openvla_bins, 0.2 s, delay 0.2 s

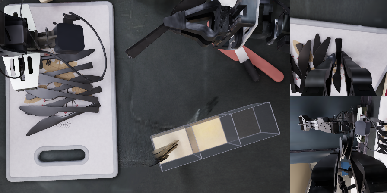R 38 -110 498, -99 -13 -1, -2 8 100, 10. L -230 -78 689, -2 7 100, -15 -99 6, 10. Camera 709, 2 -7 -100

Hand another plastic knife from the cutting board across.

128 128 128 128 128 128 0 141 126 103 128 128 111 11
